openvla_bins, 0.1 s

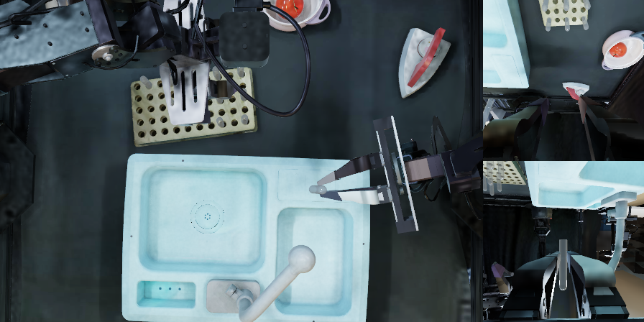R 117 36 650, -93 21 31, 21 98 -4, 8. L -15 -115 607, 51 1 86, -4 -100 3, 31. Camera 875, 0 -4 -100

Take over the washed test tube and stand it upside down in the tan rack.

120 109 129 127 129 137 0 128 128 128 128 128 128 135
